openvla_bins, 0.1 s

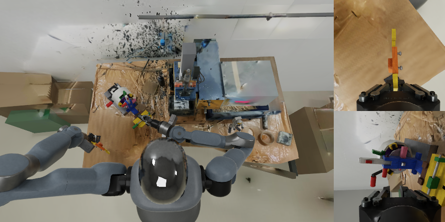R -180 28 1144, -83 -34 45, 30 42 86, 22. L -444 191 1150, -2 24 97, -60 78 -20, 9. Camera 1283, -1 -36 -93

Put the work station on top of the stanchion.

129 129 127 128 129 127 52 129 125 127 128 128 126 0
